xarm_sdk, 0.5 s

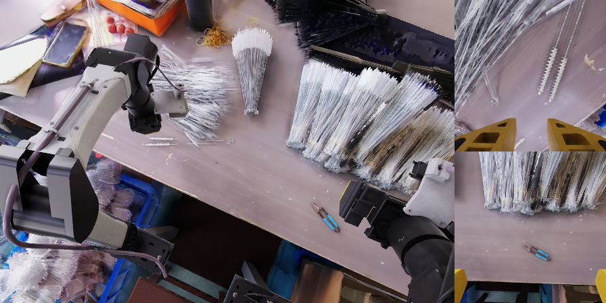R 276 -227 329, 52 2 -86, 4 -100 0, 94. L 291 263 91, -5 -1 -100, -78 -63 5, 21. Camera 150 -2 784, 21 8 -97, 42 -91 1
right.set_servo_cartesian([276.1, -226.5, 328.7, 179.8, -31.0, 2.2])
right.set_gripper_position(850)
left.set_servo_cartesian([290.6, 262.6, 91.4, 177.1, 1.3, -51.3])
left.set_gripper_position(194)

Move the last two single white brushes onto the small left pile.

right.set_servo_cartesian([276.2, -226.5, 328.9, 179.8, -31.1, 2.2])
left.set_servo_cartesian([291.8, 198.2, 74.7, 179.2, 0.7, -64.1])
left.set_gripper_position(222)
